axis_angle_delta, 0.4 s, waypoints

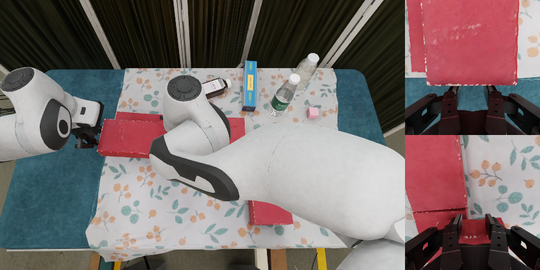R 494 74 116, 1 12 -99, -100 7 0, 35. L 505 336 114, 2 -11 -99, -100 3 -3, 35. Camera 222 -9 852, 38 0 -93, 4 -100 1

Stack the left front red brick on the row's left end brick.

right position: 4.7 1.9 0.3; rotation: 0.53 0.01 0.85 2.1; gripper: 3.5
left position: 4.9 -2.4 -0.1; rotation: -0.68 0.70 -0.22 2.5
